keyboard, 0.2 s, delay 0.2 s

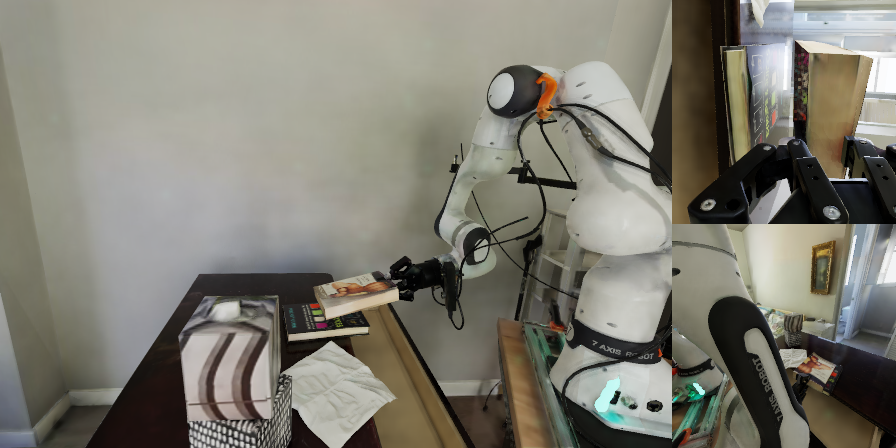R 149 400 835, -95 19 -25, -18 -98 -5, 30. Camera 507, 1 26 96, 100 -5 0

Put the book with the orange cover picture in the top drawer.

> x30
